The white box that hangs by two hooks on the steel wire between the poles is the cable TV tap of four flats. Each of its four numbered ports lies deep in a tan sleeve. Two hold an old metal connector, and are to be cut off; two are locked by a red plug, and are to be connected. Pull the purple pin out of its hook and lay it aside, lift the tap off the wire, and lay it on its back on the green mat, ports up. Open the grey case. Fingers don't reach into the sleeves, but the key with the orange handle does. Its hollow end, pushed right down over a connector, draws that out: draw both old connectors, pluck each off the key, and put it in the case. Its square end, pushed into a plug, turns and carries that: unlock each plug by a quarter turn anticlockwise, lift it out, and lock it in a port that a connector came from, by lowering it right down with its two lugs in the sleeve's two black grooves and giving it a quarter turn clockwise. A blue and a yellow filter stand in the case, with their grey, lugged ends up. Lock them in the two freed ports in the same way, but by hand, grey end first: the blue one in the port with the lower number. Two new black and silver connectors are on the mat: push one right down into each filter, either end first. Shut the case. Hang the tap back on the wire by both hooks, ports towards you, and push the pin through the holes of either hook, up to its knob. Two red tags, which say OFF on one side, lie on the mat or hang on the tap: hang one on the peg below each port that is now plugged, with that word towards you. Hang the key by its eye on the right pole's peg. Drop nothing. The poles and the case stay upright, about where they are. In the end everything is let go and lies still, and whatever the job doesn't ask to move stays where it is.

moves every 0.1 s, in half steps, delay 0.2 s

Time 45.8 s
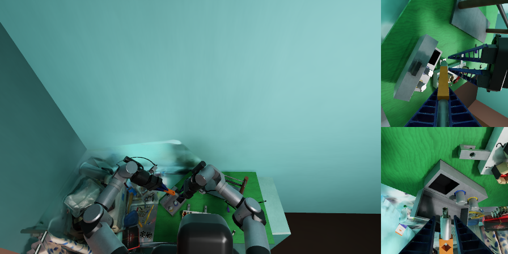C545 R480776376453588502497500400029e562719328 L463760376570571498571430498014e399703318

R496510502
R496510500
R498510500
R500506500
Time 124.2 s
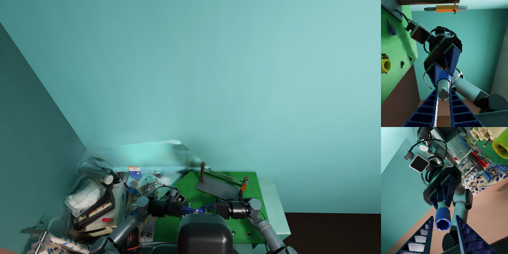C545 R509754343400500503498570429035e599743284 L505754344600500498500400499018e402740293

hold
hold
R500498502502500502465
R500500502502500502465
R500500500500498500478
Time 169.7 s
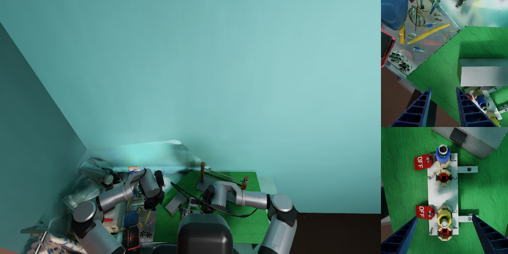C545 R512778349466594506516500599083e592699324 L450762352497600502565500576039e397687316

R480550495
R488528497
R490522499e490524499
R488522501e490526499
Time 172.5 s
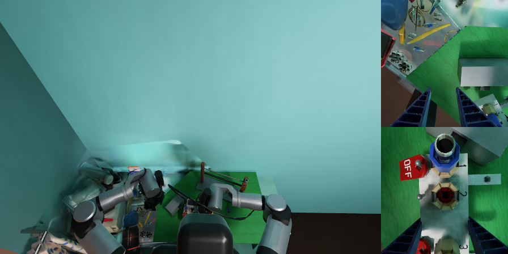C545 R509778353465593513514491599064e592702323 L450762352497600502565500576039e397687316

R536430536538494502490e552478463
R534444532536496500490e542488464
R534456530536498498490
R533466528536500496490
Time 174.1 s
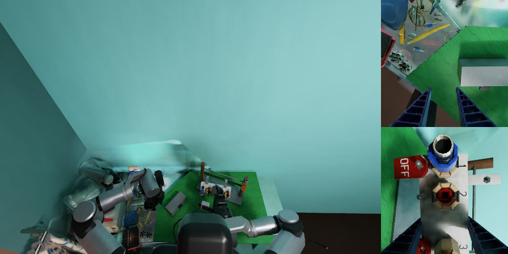C545 R534756376486540591509409541064e603715311 L450762352497600502565500576039e397687316

R521512515531516490490
R523512521529516490490e473562479
R525510527529514490490e477558473
R526510531516510493490
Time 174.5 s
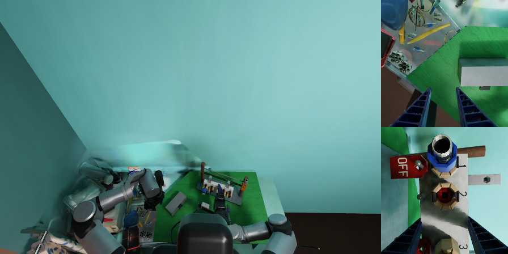C545 R538757379498519598505402519064e597726310 L450762352497600502565500576039e397687316

R518504529506504498490
R513496527
R511496523504502498490e503508488
R509494521e503512486
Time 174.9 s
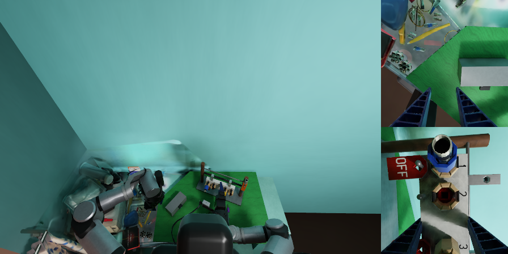C545 R543760385504509600503400509064e595732306 L450762352497600502565500576039e397687316

R509498515
R507496514504502500490
R509498515
R505496516
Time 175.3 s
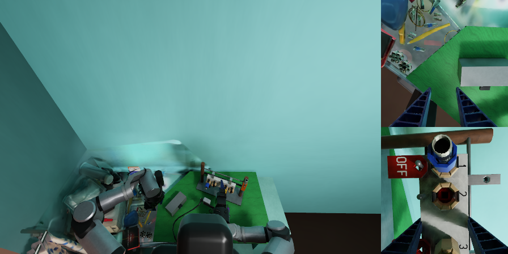C545 R544760388505508600502400508064e596733305 L450762352497600502565500576039e397687316

R501494510
R502492506
R502494504
R502494504
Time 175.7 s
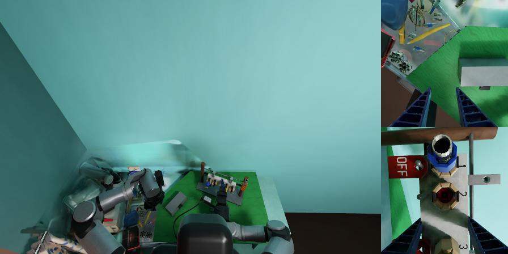C545 R545760390505507600502400507064e595733306 L450762352497600502565500576039e397687316

R500494502
R500494502
R500494502
R500496502
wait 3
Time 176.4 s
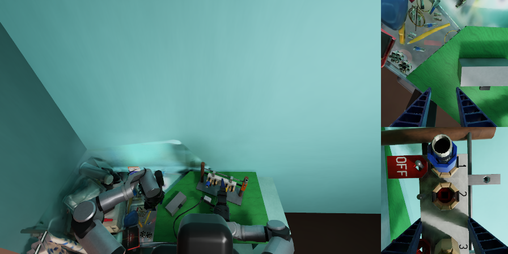C545 R545759390505507600502400507064e596732306 L450762352497600502565500576039e397687316

hold
R502500506
R505500512
R509500517
R509502517
R507502514
R507502514
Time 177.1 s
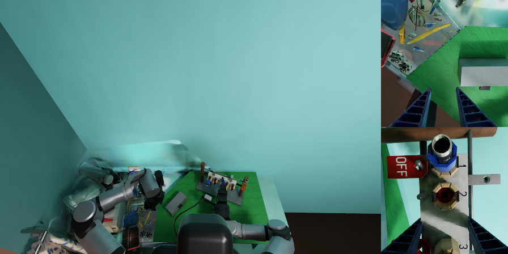C545 R546759393505506600502400506064e596732306 L450762352497600502565500576039e397687316

R506506508
R504510504
R500514500
R500516498
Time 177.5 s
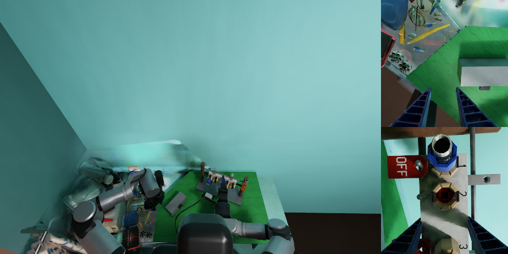C545 R547760395505506600502400506064e596731307 L450762352497600502565500576039e397687316

R502518498500500498490
R502520500502500496490
R502520500502500496490
R502518500504500498490
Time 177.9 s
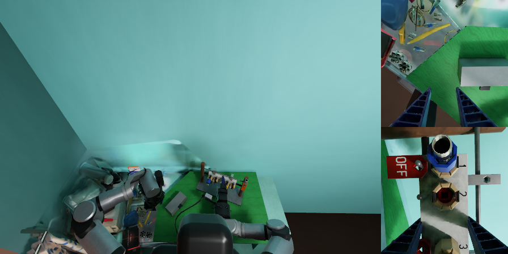C545 R547762396505504600501400504064e595733306 L450762352497600502565500576039e397687316

R502518500504500498490
R504520498502502496490
R504512498
R504506498
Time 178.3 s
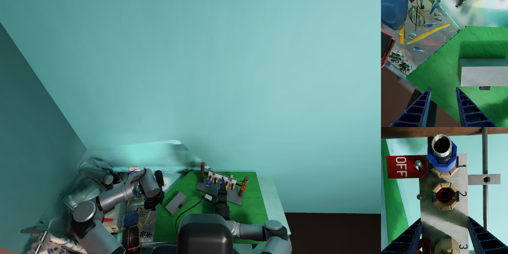C545 R547765396505501600500400501064e593734306 L450762352497600502565500576039e397687316

R504504498
R504504498
R502502498
hold
hold
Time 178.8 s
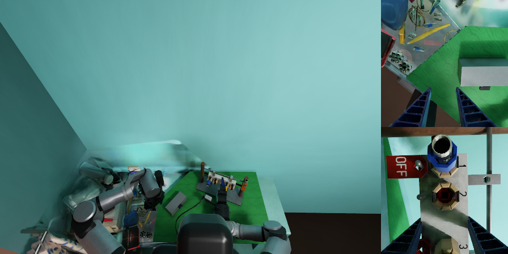C545 R547765396505501600499400501064e593735306 L450762352497600502565500576039e397687316

hold
R500502498500500500515
R500502498500500500515
R498500470500498500512
R495502440
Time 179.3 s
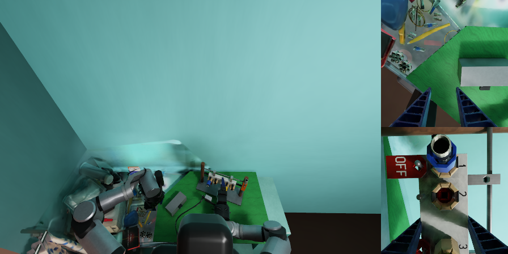C545 R547765396506501600499400501075e593735305 L450762352497600502565500576039e397687316

R492510423
R493508450
R495508450496498504500
R495502436494498506500e516520455
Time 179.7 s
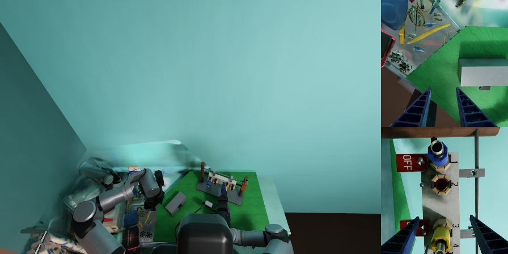C545 R547765384505501600499400501077e595737301 L450762352497600502565500576039e397687316

R493508440492498504500e517522449
R498504460487496513500
R500498472479492521500
R501494480475490525500
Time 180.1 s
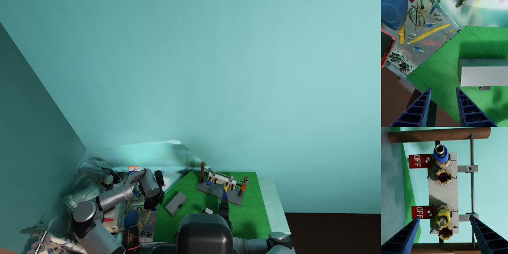C545 R547764374504506600504400505077e599738295 L450762352497600502565500576039e397687316

R499492486475490527500
R499494488475490527500e543456484
R499492490474492529500e541452484
R501494488472496529500
